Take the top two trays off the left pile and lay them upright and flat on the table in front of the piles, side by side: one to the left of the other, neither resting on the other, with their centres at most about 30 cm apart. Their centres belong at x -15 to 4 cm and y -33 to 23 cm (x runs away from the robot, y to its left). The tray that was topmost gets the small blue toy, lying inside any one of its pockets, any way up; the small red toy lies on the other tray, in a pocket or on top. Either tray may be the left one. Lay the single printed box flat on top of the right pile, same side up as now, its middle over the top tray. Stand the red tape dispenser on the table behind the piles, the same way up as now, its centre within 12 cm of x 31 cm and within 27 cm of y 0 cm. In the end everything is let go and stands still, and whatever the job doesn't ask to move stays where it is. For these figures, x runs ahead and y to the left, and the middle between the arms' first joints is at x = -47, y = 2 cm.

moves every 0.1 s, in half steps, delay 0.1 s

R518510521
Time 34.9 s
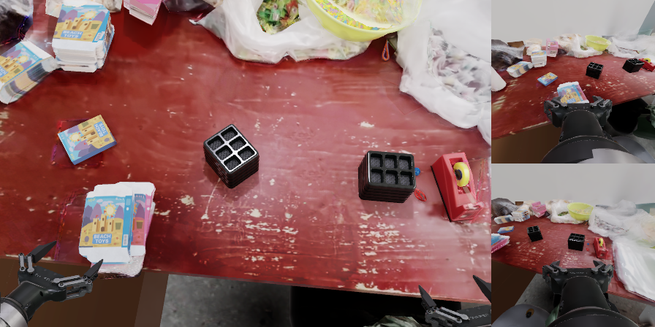C563 R595706292489559580599498514103e574667150 L427708309529559575593499464102e409656164

R536520543498502500500
R546524555
R544522557498504500500e577518546
R546524555e578510543
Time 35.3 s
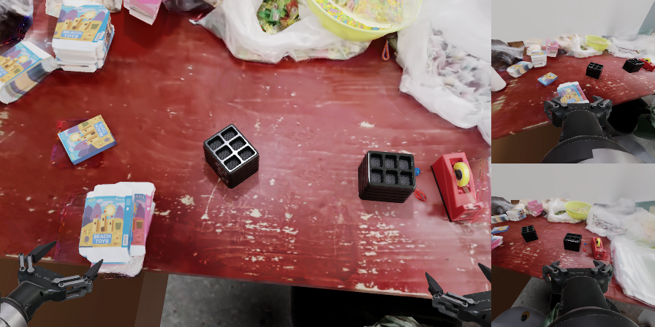C563 R602710300491560580599499513103e582672157 L427708309529559575593499464102e409656164

R542526554498502498500
R546526555
R544524555498502500500e564508552
R548524555496504501500e570498551
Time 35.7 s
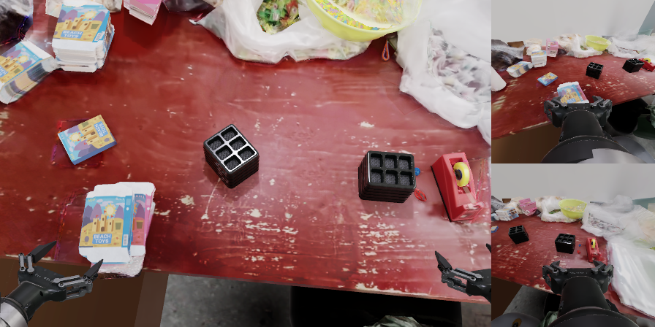C563 R610715311492560579599498511103e594675166 L427708309529559575593499464102e409656164

R546526553
R544526555498502500500
R546526555498502500500
R546524555498504500500e558488555
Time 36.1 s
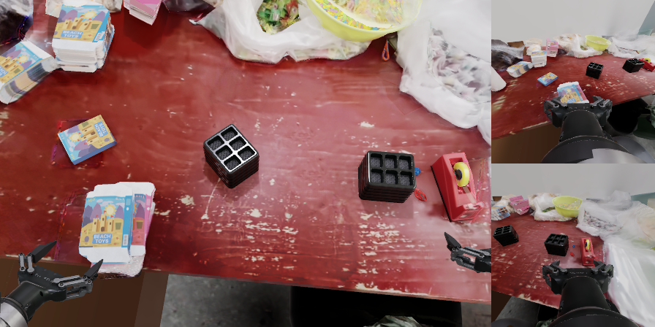C563 R619720321494562578600499509103e605676176 L427708309529559575593499464102e409656164

R543522551e559478549
R528516532
R523514527498500498500
R521512527498502500500e533482529
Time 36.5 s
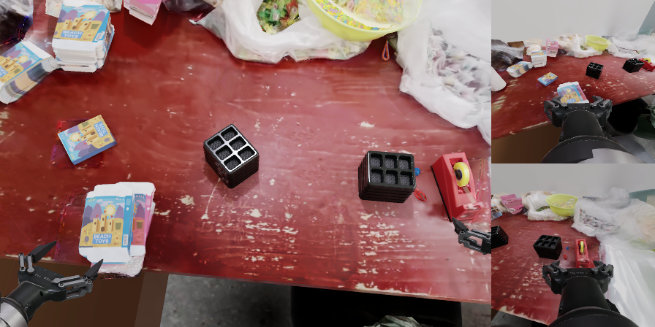C563 R626724330495563578600499507103e614674185 L427708309529559575593499464102e409656164

R523508527e537476526
R519510519
R515508518
R511506514e525480516
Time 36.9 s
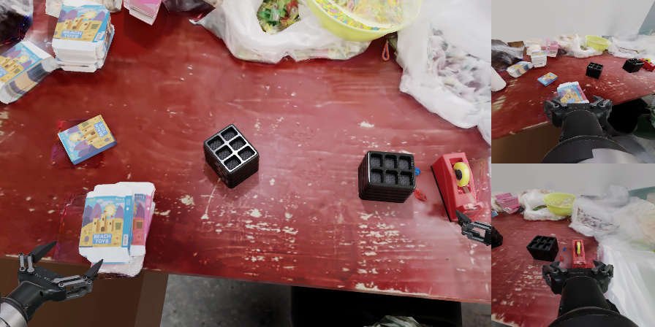C563 R630726334496563577600499506103e619671189 L427708309529559575593499464102e409656164

R508502513e528472511
R509506507498500498500
R507508507
R508504511e522478512
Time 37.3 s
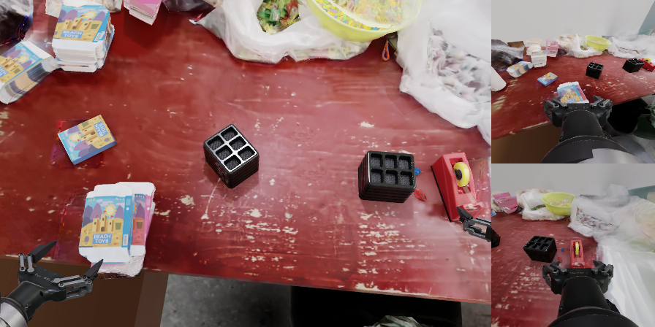C563 R632726336496564577600499506103e623667191 L427708309529559575593499464102e409656164

R508502511e526470512
R507502505
hold
hold
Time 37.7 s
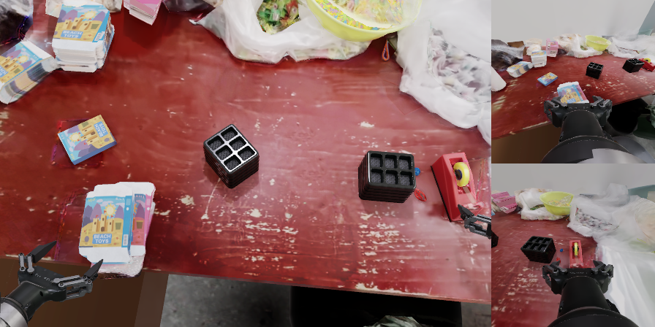C563 R633727337496564577600499506103e626664194 L427708309529559575593499464102e409656164

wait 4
R500518522
R498538547500498500500
R497544555
R498532537e510504545
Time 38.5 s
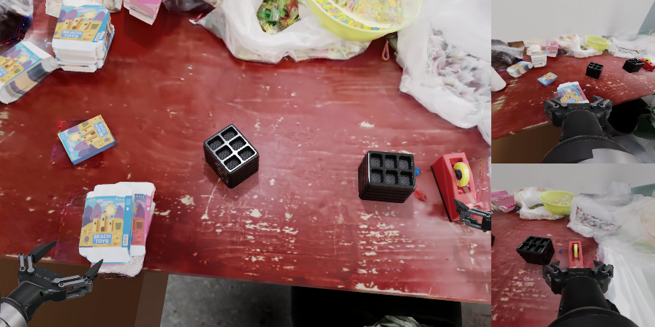C563 R633731343495564577600499507103e626666199 L427708309529559575593499464102e409656164

R497526531498498500500e510498537
R501528528
R499524529
R495522521
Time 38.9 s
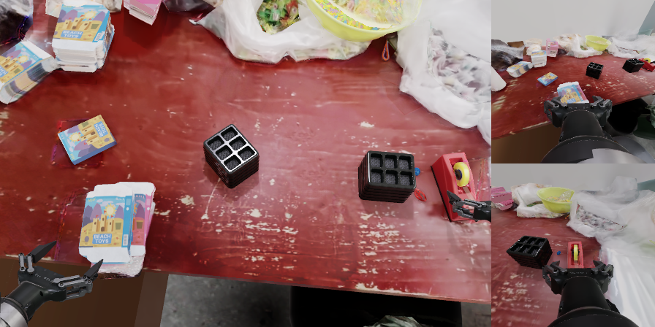C563 R633736350495564576600499508103e627668207 L427708309529559575593499464102e409656164

R495516517
R496512515e505496517
R496512513e509492515
R499510508
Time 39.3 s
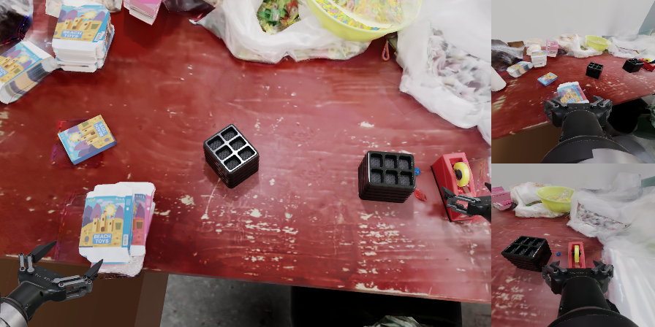C563 R632739354494564576600499508103e626670211 L427708309529559575593499464102e409656164

R499508508
R497508509
R495510509
R495508507
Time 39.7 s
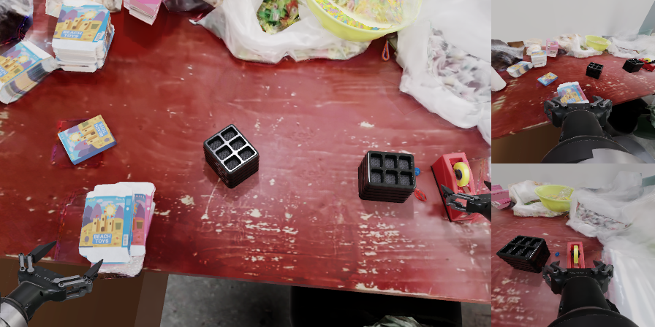C563 R632741355495564576600499508103e627669213 L427708309529559575593499464102e409656164

R496504503500498500460
R496502501500498500460e507492503
R498502500500498500460e506492501
R502500500500500500464
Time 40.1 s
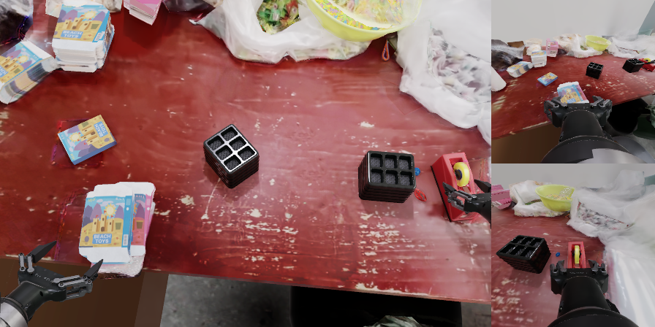C563 R632741356494564576600499509070e627669214 L427708309529559575593499464102e409656164

R500500500500500500477
R498504498500500500487
R496504499500500500488
R496504499500500500488
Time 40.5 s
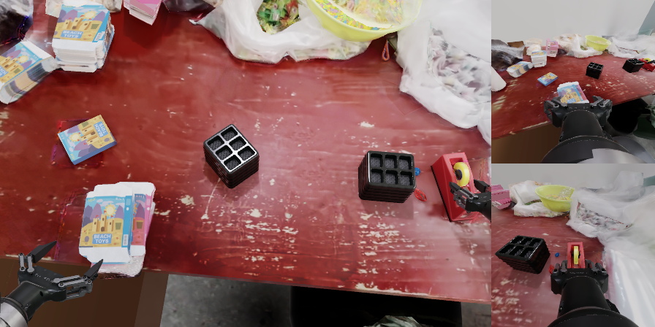C563 R632741356494564577600499508052e627669214 L427708309529559575593499464102e409656164

R496504499500500500488
R498504498
R498504498
R498504498
R498504498
R498502498
R498502498
R498504498
R498504498
R498502498
R498502498
R498502498
R498502498
R498502498
R498472498
R498442498
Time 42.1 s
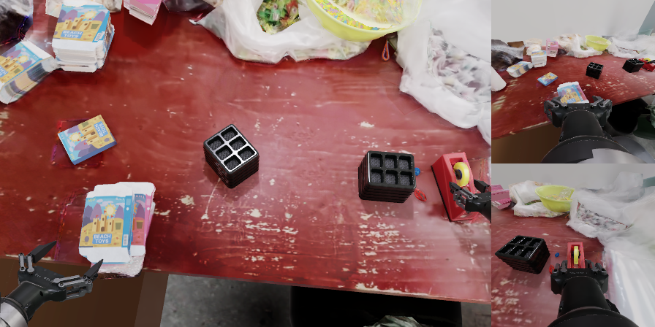C563 R632741356495564576600499508052e627669213 L427708309529559575593499464102e409656164

R494402511502502500490
R497364531506504499490
R474364549508504499490e521470517
R458380562508506497490e514484536
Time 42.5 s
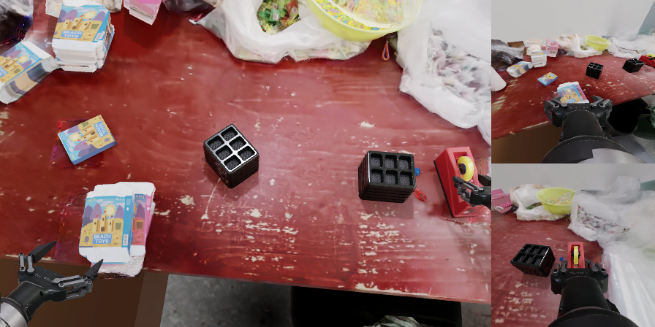C563 R629728356495567574600501505052e629665213 L427708309529559575593499464102e409656164

R442414567508502497490
R442438567508502499490
R446456562506502499490
R448460562506502499490
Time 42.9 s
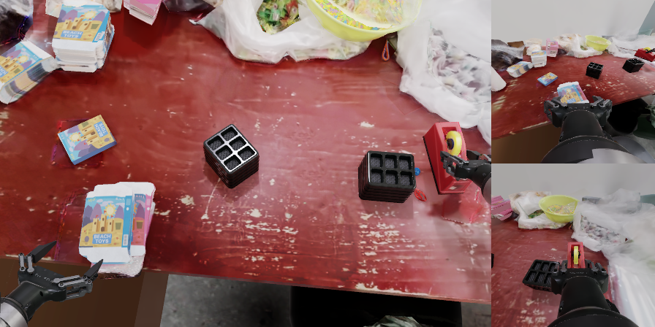C563 R618718366498567575600500502052e629666221 L427708309529559575593499464102e409656164

R448464564508502497490
R446472564506502499490
R469474544e505484540
R475470543506502499490
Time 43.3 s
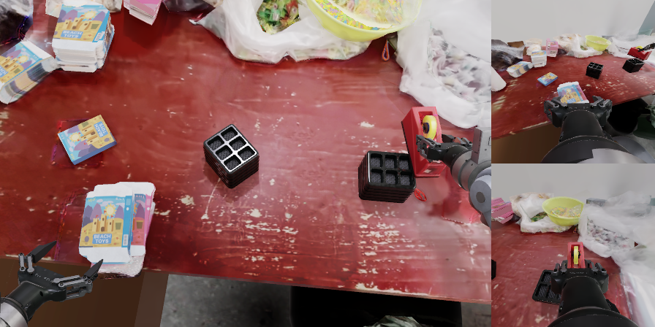C563 R606717375499566575600500501052e628667231 L427708309529559575593499464102e409656164

R474470551505506495490
R450470563506504499490
R465470545506500501490
R475472543506502499490
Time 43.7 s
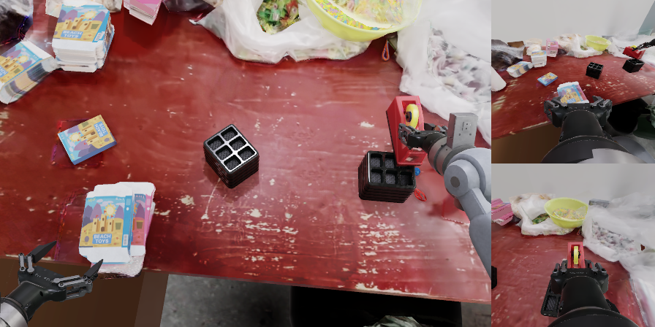C563 R598717382501566575600499500052e625668240 L427708309529559575593499464102e409656164

R471474554506506499490e487492553
R446472564506504501490e479492566
R471470545506502499490
R475470545506502499490
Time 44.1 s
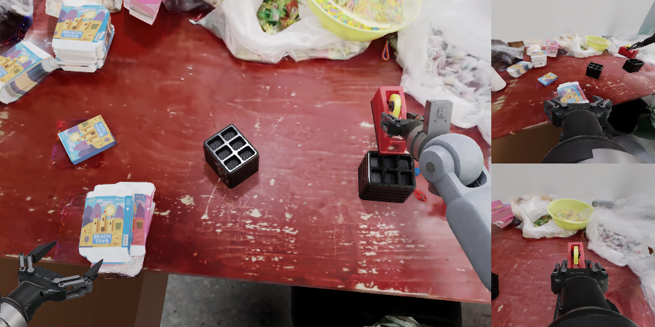C563 R589717390502566575600499498052e621668250 L427708309529559575593499464102e409656164

R468474552506504499490e480490552
R448472564506504501490e473486566
R473470545506502499490
R477472544506504499490
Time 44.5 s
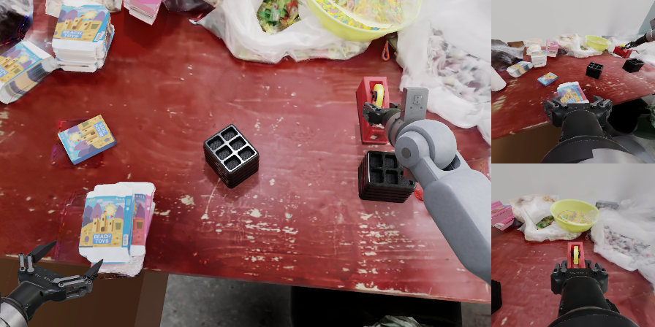C563 R581717397504566575600499496052e617668259 L427708309529559575593499464102e409656164

R469476554504506499490
R446476564506504501490e467480567
R469472546506502501490e494464546
R485486541506504497490
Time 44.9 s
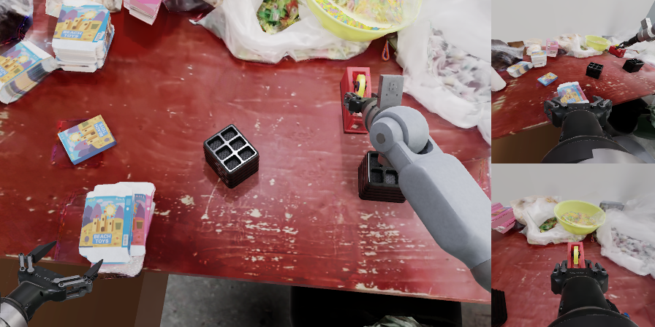C563 R572718404504566575600499495052e610668267 L427708309529559575593499464102e409656164

R480500548506506497490
R456510554504506501490
R466522548504506501490e457492544
R485532541506506499490e466490536
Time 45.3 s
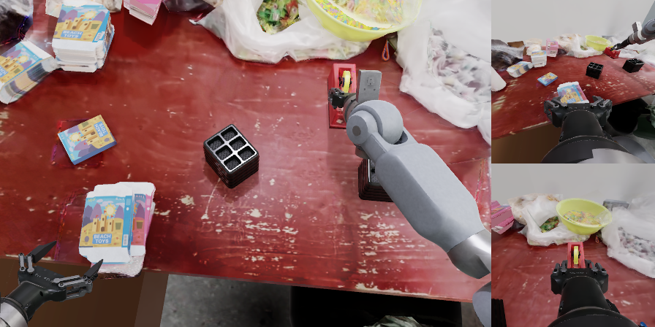C563 R564723411507566575600499492052e603667275 L427708309529559575593499464102e409656164

R496538533504506497490
R498518525
R499508520
R507508517506502499490
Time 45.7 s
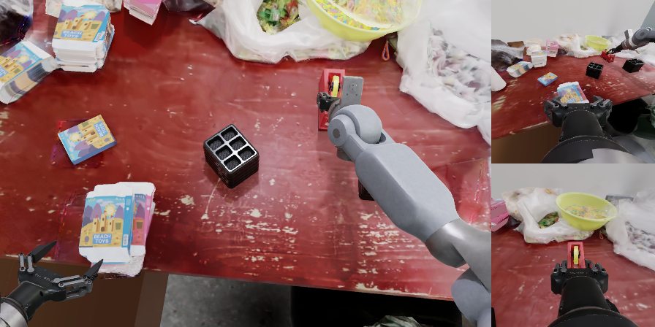C563 R561733415509566575599498489052e597667279 L427708309529559575593499464102e409656164

R508514513
R506510511
R506502513504504501490
R506496513
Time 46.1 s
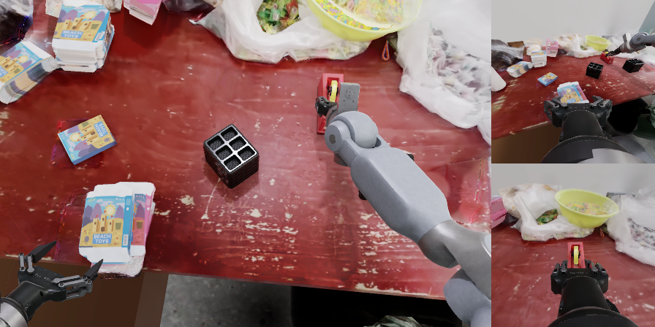C563 R561739415510565575599498489052e595669280 L427708309529559575593499464102e409656164

R504494513e499490508
R509488515e504486510
R509484515
R508490513
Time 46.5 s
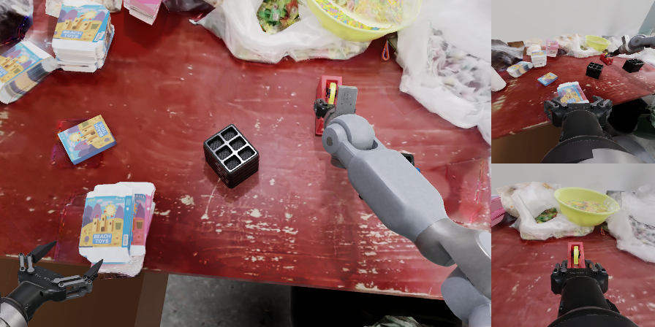C563 R561741415510565575599498488052e594668280 L427708309529559575593499464102e409656164

R508494511
R508498511
R508496509502500500530
R509496505500500500530
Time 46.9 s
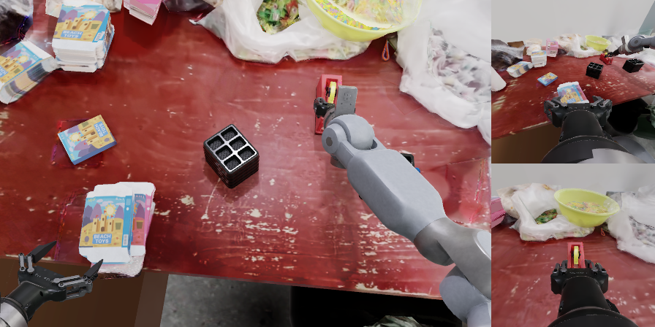C563 R560741416510564576599499488054e593668281 L427708309529559575593499464102e409656164

R500500500500500500525
R500500500500500500509
R494496501
R503496504
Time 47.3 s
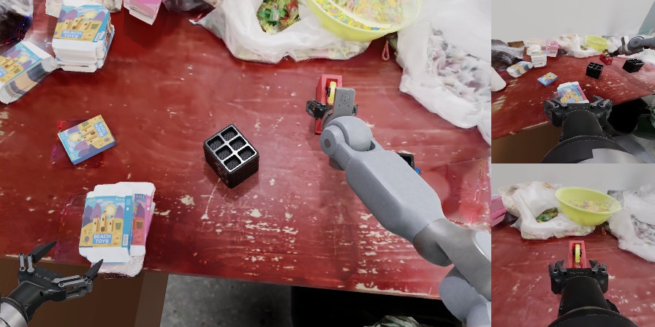C563 R559742416510565576599498489081e593669281 L427708309529559575593499464102e409656164

R507494503
R507494503
R505466495 L519504519498506502460
R506438485 L539508538496510503460
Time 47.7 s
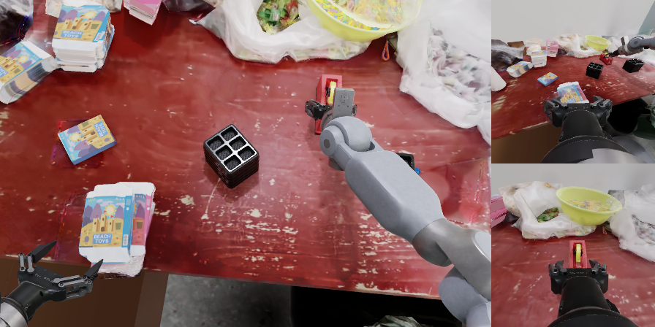C563 R559742415509565575599498489081e594668280 L427708310530560574593499464097e408656165

R504444489 L534504533498508502465
R505448481500496500500 L536506532498508502485e435498550
R512448465498492500500 L546510541496512503495e415498571
R518438460498490500500 L555512547495516505500
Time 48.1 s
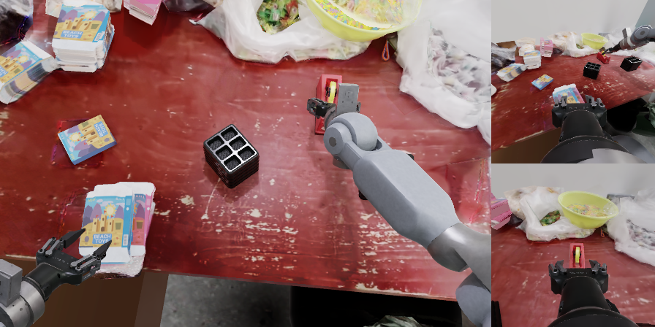C563 R559733410508566575600498491081e600667277 L435709317533562571591500458059e398659175

R523454447498492498521 L551512548495514505500
R524468439498492498521 L553510550496512503500e415484608
R529480432496492501516e569468454 L550512546495512505500e408464617
R523484456498496500505e550466473 L531512527497510505500
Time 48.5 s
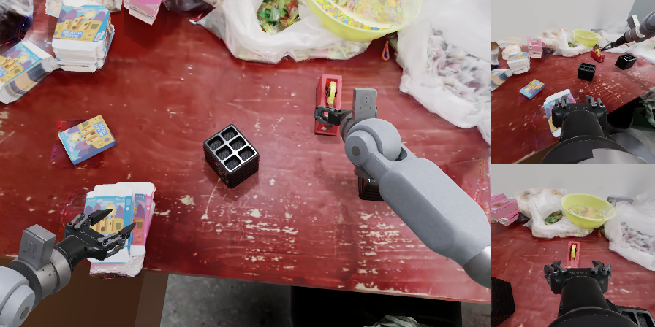C563 R563726399503568573600498497099e612664269 L446711327538565566586501450058e382660195

R525480459500496498500 L532510531497510505500
R523480447500492500500 L541514540494510503500e455478605
R536484435498492498500 L547510549497514505500
R525490455 L528510532499508504500
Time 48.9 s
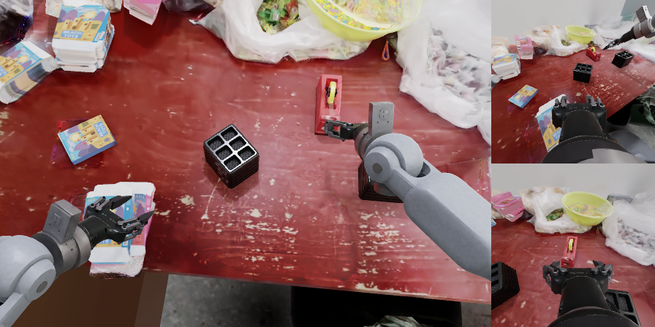C563 R567724388500569572600498502101e621658262 L454713334541568561582501443058e372655214

R517486455498494500500e538462471 L528510532497508505500e478474585
R522486441498492500500e546452460 L541512538495512505500e480468607
R540480436497492496500 L541510552497512507500
R523484457 L528512534496508503500
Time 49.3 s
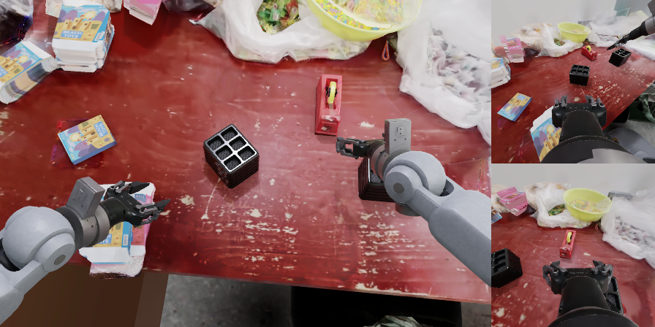C563 R571723376497571570600498507101e630652254 L462714342544570556578502437058e368651233

R519484458498494500500 L528510534496508503500e500482573
R523486443498492500500 L537512540497510505500e506474594
R537488431496492499500 L541510552497512507500
R523490454498494498500e525458465 L526512534497508505500
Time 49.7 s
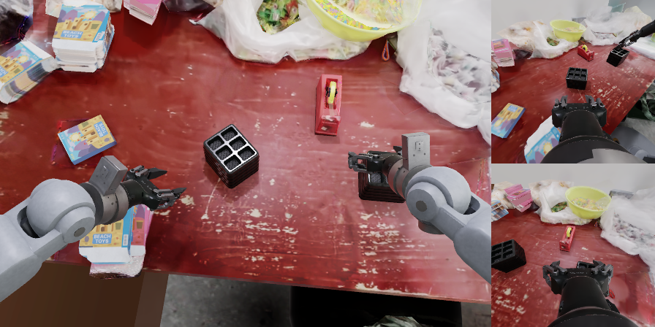C563 R575721366493573568599498512101e636646245 L470716349546572551573502431058e369649250

R523488456498494498500e523458466 L528510536496508503500
R523482445498492498500 L541514538495510505500e522478581
R536482435497492496500 L547510551497512505500
R523488457498494498500 L526508536499508504500
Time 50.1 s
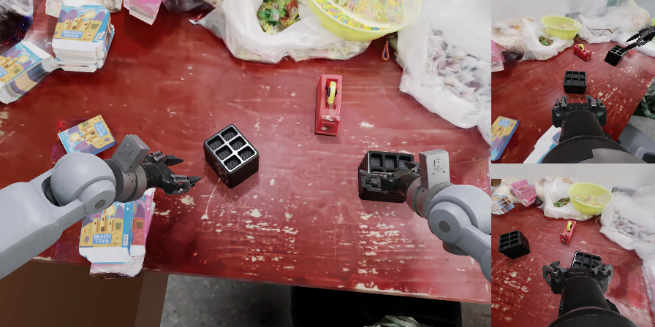C563 R580720355490575566598498517101e640638236 L478718357548575545568501426058e373646265

R523490456498494498500 L524510536497506505500e524480559
R525488443498492498500 L539512540495510505500e535476573
R535488431496492499500 L549508550497512505500
R523490456 L524508536498506502500
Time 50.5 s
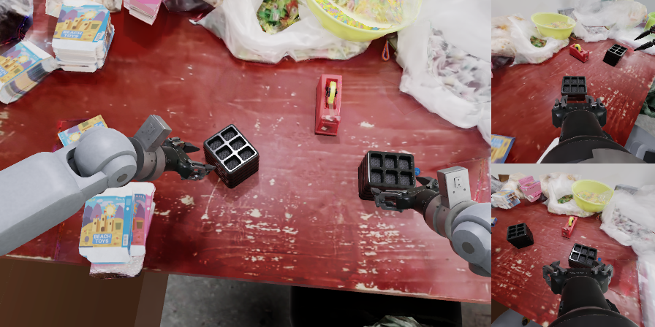C563 R584718344487576563597498523101e643631227 L487719364549577540562501422058e379643279

R525490455498496498500 L505506517
R522488441498492498500 L497506505e500472514
R535488431498492498500 Le501466516
R523490456 L494500503
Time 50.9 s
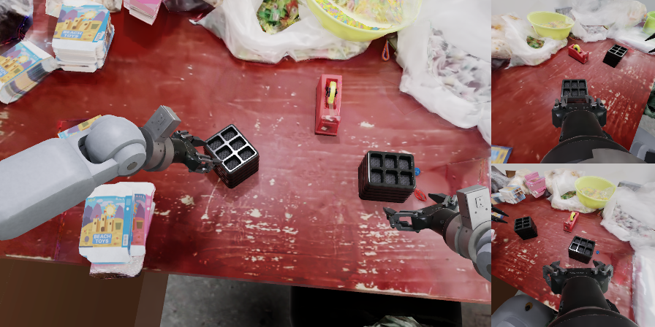C563 R588717332484578561596498528101e644624217 L489720367550578539561501420058e383640284

R525490455498496498500 L494502501
R525486443496492499500 L496500503
R534488435495492497500 Le500468514
R523490456498494498500 Le501462516
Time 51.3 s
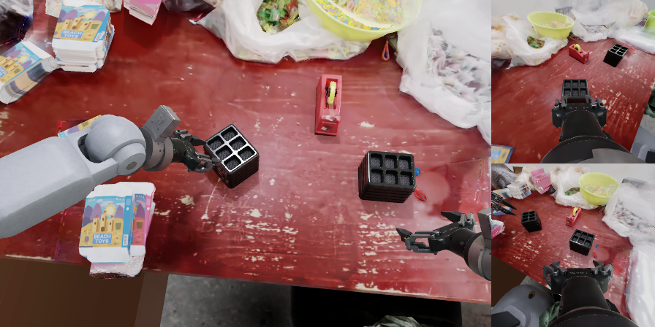C563 R592715321481580557594499533101e644616207 L489720367550578539561501421058e382638285

R518492464500496498500 L494500503
R519492466500496498500
R519492466
R516492475498498498500 Le504466513
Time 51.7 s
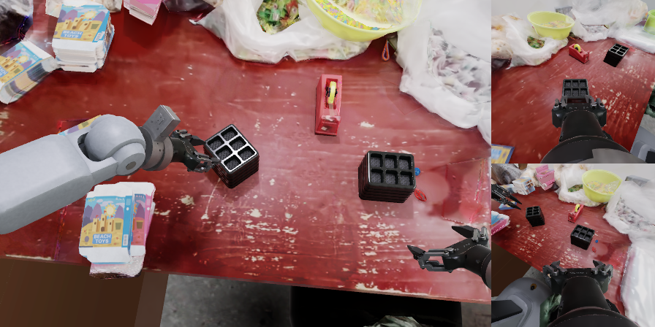C563 R595714313480581556593499536101e642611200 L488720367549578539561501420058e383634287

R513494480498496498500 Le505462515
R511494484
R510492488
R508494488
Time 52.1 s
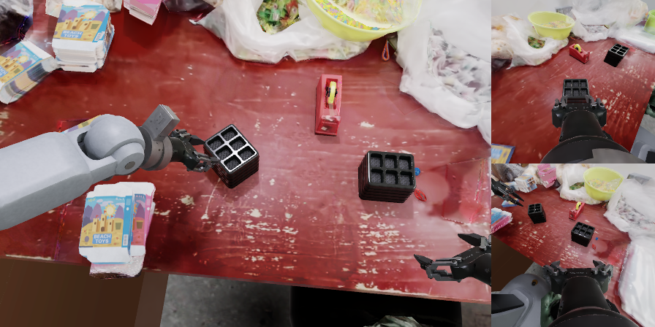C563 R597714309479581554593499538101e641607197 L488720368549578539561501421058e383630288

R509494490500498500500 Le506470513
R509496490 Le507466515
R511494492e495480497
R509496494e498482498
